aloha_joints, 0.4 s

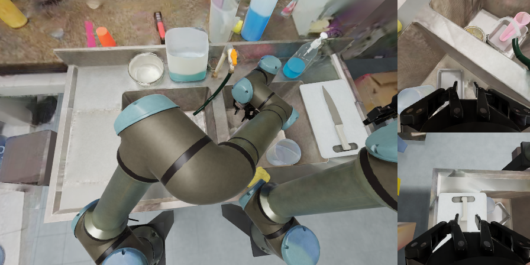R joints 31 -72 91 -104 -99 -59, 375 -696 470, -18 1 -98, -2 100 2, 46. L joints 38 -45 74 -109 -95 4, 514 -225 302, -18 10 -98, 80 59 -9, 44. Camera 188 57 1087, 31 -8 -95, -10 -99 5
[0.670, -0.789, 1.290, -1.895, -1.661, 0.063, 0.50, 0.536, -1.249, 1.586, -1.816, -1.722, -1.035, 0.53]

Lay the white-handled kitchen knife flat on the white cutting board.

[0.739, -1.072, 1.575, -1.937, -1.641, 0.122, 0.50, 0.536, -1.251, 1.586, -1.816, -1.722, -1.035, 0.53]
